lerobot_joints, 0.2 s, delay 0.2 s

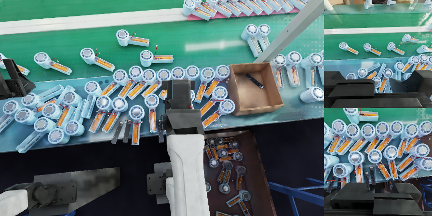R joints -4 61 47 -54 3 1, 195 -252 109, 38 -8 -92, -12 -99 3, 21. L joints 0 74 70 -42 1 1, 333 226 213, 70 -1 -71, -3 -100 -1, 74. Camera 71 -192 671, 32 -3 -95, -10 -100 0
{"right_j1.pos": -4.5, "right_j2.pos": 60.6, "right_j3.pos": 47.3, "right_j4.pos": -53.8, "right_j5.pos": 2.7, "right_j6.pos": 1.3, "right_grip.pos": 28, "left_j1.pos": -0.3, "left_j2.pos": 73.7, "left_j3.pos": 70.5, "left_j4.pos": -42.1, "left_j5.pos": 0.5, "left_j6.pos": 1.0, "left_grip.pos": 100}

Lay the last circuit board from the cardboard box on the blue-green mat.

{"right_j1.pos": -29.9, "right_j2.pos": 76.2, "right_j3.pos": 56.2, "right_j4.pos": -40.2, "right_j5.pos": -4.0, "right_j6.pos": -24.0, "right_grip.pos": 21, "left_j1.pos": -0.3, "left_j2.pos": 73.7, "left_j3.pos": 70.5, "left_j4.pos": -42.1, "left_j5.pos": 0.5, "left_j6.pos": 1.0, "left_grip.pos": 100}
